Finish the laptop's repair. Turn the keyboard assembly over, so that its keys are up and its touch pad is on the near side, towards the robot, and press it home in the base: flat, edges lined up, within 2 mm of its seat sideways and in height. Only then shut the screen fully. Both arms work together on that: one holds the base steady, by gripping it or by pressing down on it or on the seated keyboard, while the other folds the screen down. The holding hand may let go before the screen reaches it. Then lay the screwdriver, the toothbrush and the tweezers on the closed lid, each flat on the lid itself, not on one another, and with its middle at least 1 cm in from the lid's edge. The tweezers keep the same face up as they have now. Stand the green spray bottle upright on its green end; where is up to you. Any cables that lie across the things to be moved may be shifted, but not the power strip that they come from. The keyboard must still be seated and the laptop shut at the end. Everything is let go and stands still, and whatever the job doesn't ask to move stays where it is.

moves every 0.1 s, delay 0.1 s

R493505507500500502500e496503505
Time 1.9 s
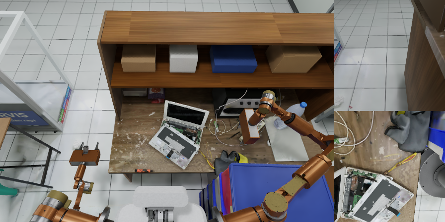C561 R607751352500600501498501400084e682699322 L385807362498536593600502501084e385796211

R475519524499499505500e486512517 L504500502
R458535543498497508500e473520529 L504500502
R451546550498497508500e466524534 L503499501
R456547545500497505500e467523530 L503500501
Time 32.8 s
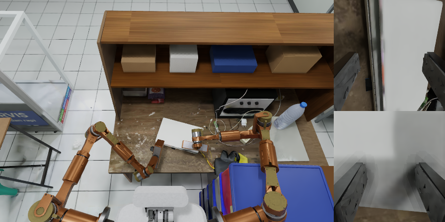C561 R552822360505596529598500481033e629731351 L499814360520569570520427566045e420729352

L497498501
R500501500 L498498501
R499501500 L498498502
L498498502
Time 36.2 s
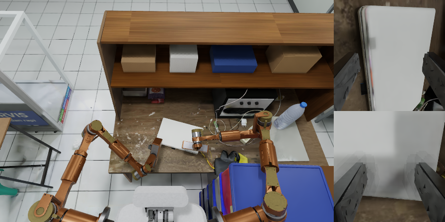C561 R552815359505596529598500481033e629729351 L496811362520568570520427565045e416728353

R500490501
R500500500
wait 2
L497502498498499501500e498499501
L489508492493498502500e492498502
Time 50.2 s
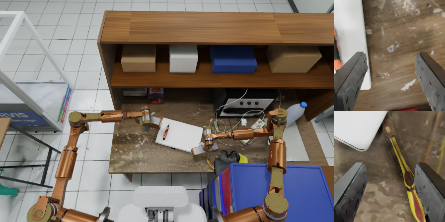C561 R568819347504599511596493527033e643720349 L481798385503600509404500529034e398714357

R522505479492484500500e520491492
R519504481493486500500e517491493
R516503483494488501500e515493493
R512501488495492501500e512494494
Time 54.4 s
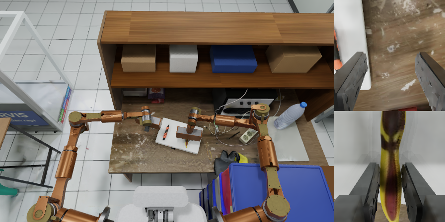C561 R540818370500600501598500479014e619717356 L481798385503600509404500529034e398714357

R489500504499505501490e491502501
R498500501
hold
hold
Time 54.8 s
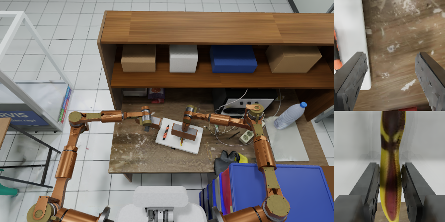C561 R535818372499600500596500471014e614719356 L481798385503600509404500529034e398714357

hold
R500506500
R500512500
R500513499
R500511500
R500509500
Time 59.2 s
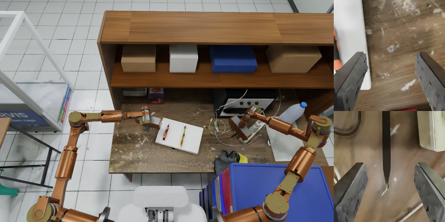C561 R629820383512599508552500415032e674704330 L481798385503600509404500529034e398714357

R500502501
R500502501
R501502501
hold
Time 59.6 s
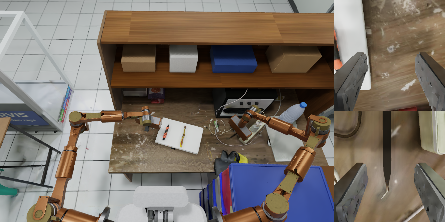C561 R630821383512599508552500415032e674704330 L481798385503600509404500529034e398714357

R500502500500500500495
R500502500500500500495
R500502501
R501503501
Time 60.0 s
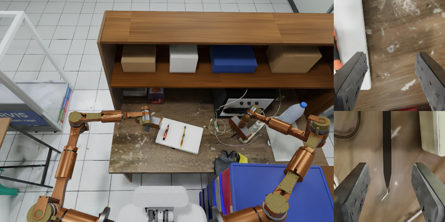C561 R630822383512599508552500414028e674705330 L481798385503600509404500529034e398714357

R501503501
R500502501
R500502501
R500502500
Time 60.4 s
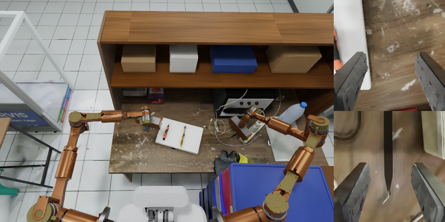C561 R630823384512599508552500414028e674705330 L481798385503600509404500529034e398714357

R501502500
R501502501
R501502501
R500502501
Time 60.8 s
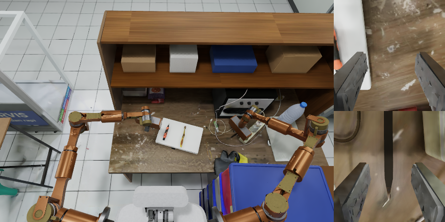C561 R630823384512599508552500414028e673706331 L481798385503600509404500529034e398714357

R500503501
R500503501
R500502500
R501502500
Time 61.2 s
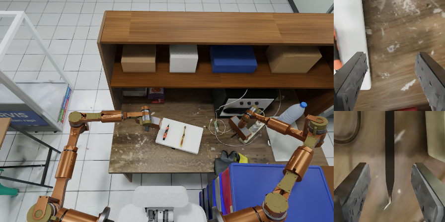C561 R630824385512599508552500414028e673706331 L481798385503600509404500529034e398714357

R501502500
R500502500
R500502501
R500503501
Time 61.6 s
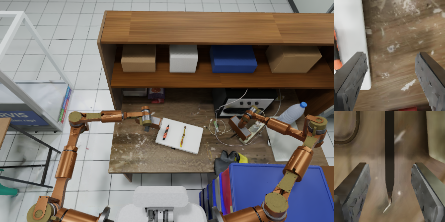C561 R631825385512599508552500414028e673707331 L481798385503600509404500529034e398714357

R500503500
R501502500
R501502500
R500502500
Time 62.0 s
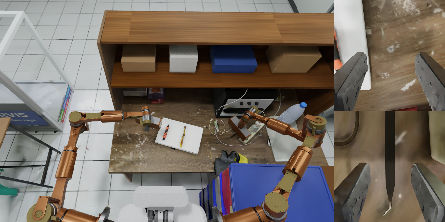C561 R631826385512599508552500414028e673707331 L481798385503600509404500529034e398714357

R500502500
R501502501
R501503500
R500503500
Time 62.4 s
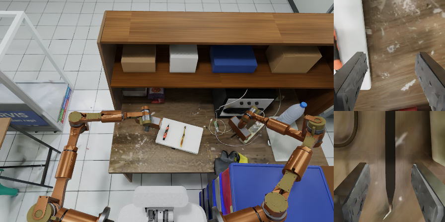C561 R631827385512599508552500414028e673708331 L481798385503600509404500529034e398714357

R500502500
R500502500
R500503500
R500502500
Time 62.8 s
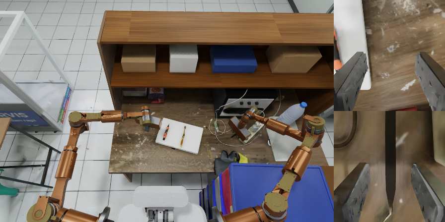C561 R631828385512599508552500414028e672708332 L481798385503600509404500529034e398714357

R500502500
R501502500
R501503500
R500503500
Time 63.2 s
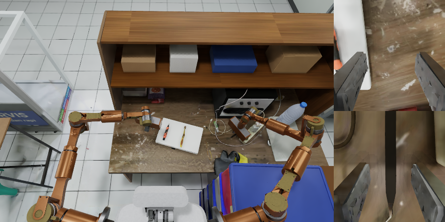C561 R631829385512599508552500414028e672709332 L481798385503600509404500529034e398714357

R500502500
R500502500
R500502500
R500502500
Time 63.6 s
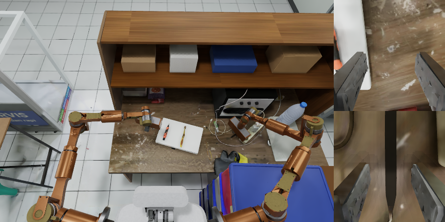C561 R631830385512599508552500414028e672709332 L481798385503600509404500529034e398714357

R501502501
R501503501
R500503500
R500502500
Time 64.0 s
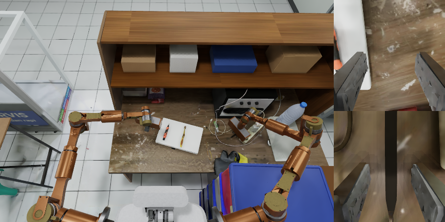C561 R631831385512599508552500414028e672710332 L481798385503600509404500529034e398714357

R500502500
R500502500
R500503500
R500503500
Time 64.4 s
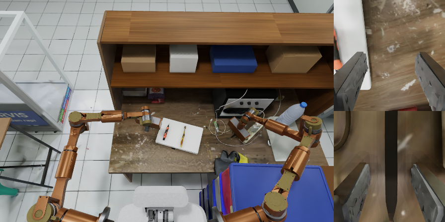C561 R631832385512599508552500414028e672710332 L481798385503600509404500529034e398714357

R500502500
R500502500
R500502500
R500503500
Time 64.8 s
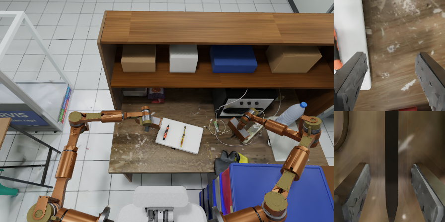C561 R631833385512599508552500414028e671711332 L481798385503600509404500529034e398714357

R500503500
R500500500
R500500500
R500500500
R500499499
R500498499
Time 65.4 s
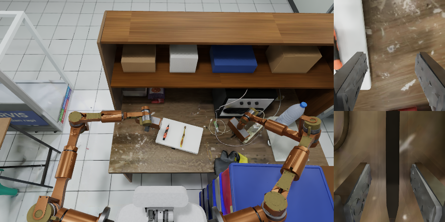C561 R631833386512599508552500415027e671711332 L481798385503600509404500529034e398714357

hold
R500500500500500500483
R500500500500500500483
R500500500500500500490
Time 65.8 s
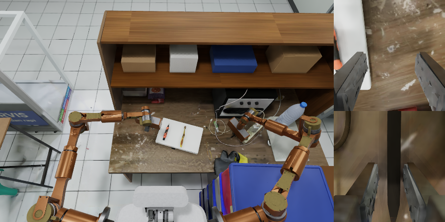C561 R631833386512599508552501415014e671711332 L481798385503600509404500529034e398714357

R500500500500500500495
hold
hold
R500496500
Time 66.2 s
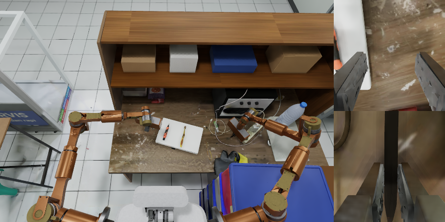C561 R631833386512599508552501415008e671711332 L481798385503600509404500529034e398714357

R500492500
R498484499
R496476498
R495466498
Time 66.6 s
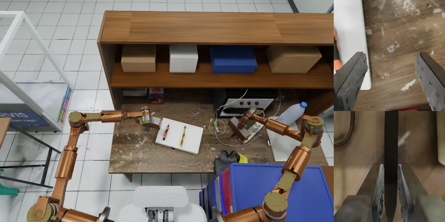C561 R631828385512599508552500415008e672708331 L481798385503600509404500529034e398714357

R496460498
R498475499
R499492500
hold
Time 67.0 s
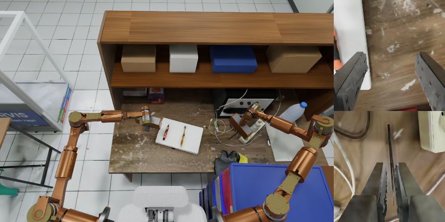C561 R629816384512599508552501415005e675702329 L481798385503600509404500529034e398714357

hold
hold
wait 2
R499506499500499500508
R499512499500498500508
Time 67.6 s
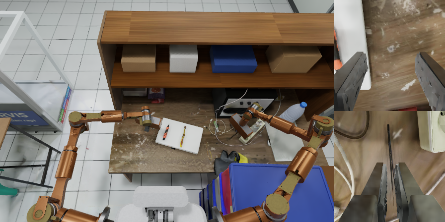C561 R629817384512599508552501415010e675703330 L481798385503600509404500529034e398714357

R499514498500497500500
R499514498
R499512499500498500500
R499512499500498500510
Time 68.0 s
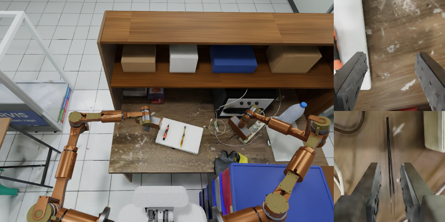C561 R629822383512599509555501416012e674705330 L481798385503600509404500529034e398714357

R499513498500497500510
R499514498
R498515498499498500500
R499512499500498500500
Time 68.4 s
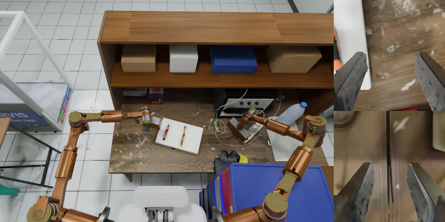C561 R628827383511599509558501418022e673707331 L481798385503600509404500529034e398714357

R500510499
R500510500
R500507500499500500489
R500502500499500500489
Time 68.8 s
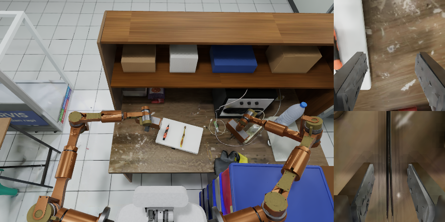C561 R628831383511599509559501419019e672710332 L481798385503600509404500529034e398714357

R499500500500500500484
R500500500500500500487
hold
R500499500
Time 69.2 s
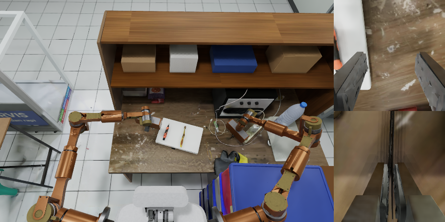C561 R628832383511599509559500419003e672710332 L481798385503600509404500529034e398714357

R500497500
R500495500
R500481500
R500468500
